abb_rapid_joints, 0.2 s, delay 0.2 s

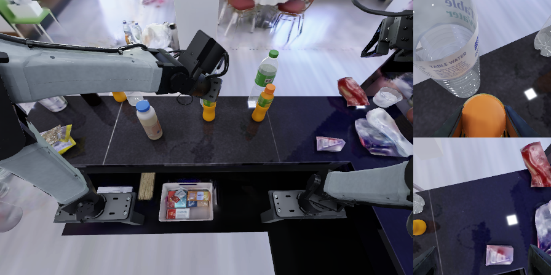R joints -25 74 95 -78 -7 -11, 269 -411 323, 54 -11 -83, -20 -98 0, 70. L joints -51 99 73 -21 -18 -19, 331 -23 161, 65 -31 -70, -43 -90 0, 31. Camera -88 0 554, 51 -2 -86, -2 -100 2
T_ROB_R: MoveAbsJ [-25.2,74.2,94.9,-77.8,-7.4,-11.4], vmax, fine, tool0;
T_ROB_R: g_MoveTo 70.2;
T_ROB_L: MoveAbsJ [-51.5,99.2,72.7,-20.9,-18.3,-19.3], vmax, fine, tool0;
T_ROB_L: g_MoveTo 30.9;

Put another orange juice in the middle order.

T_ROB_R: g_MoveTo 70.0;
T_ROB_L: MoveAbsJ [-51.5,99.2,72.7,-21.3,-18.8,-19.4], vmax, fine, tool0;
T_ROB_L: g_MoveTo 0.0;
